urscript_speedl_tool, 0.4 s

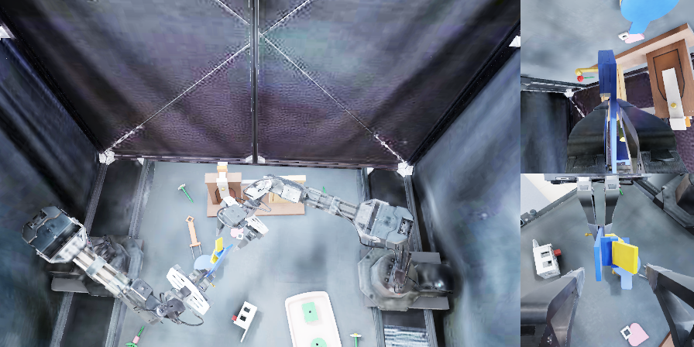R -86 1010 284, -55 61 -57, -74 -3 68, 60. L -136 1087 210, 49 66 57, -74 -4 67, 4. Camera 1267, 1 90 44, 100 -1 0

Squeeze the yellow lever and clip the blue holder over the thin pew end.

speedl(in_tool([0.002, 0.004, 0.013, -0.02, 0.01, 0.01]), a=5) # right
rq_move(8) # right
speedl(in_tool([0.000, 0.000, 0.000, 0.00, 0.00, 0.00]), a=5) # left
rq_move(255) # left
